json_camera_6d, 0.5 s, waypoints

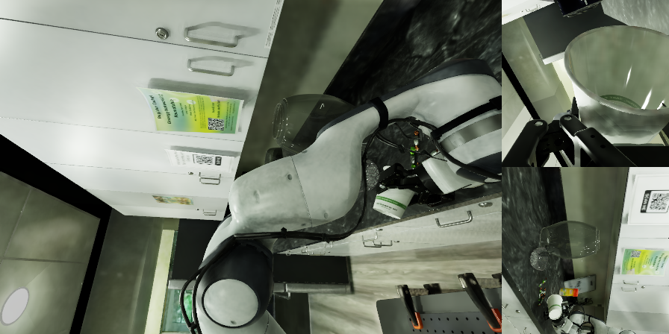R 348 72 597, -21 43 88, 91 42 1, 73. Camera 552, -99 -9 -13
{"arm": {"position": [0.348, 0.072, 0.597], "rotation": [0.363, -0.796, 0.484, 0.907, 0.422, 0.013], "gripper": 0.073}}

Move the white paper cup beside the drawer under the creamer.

{"arm": {"position": [0.348, 0.068, 0.591], "rotation": [0.330, -0.827, 0.456, 0.930, 0.368, -0.005], "gripper": 0.074}}
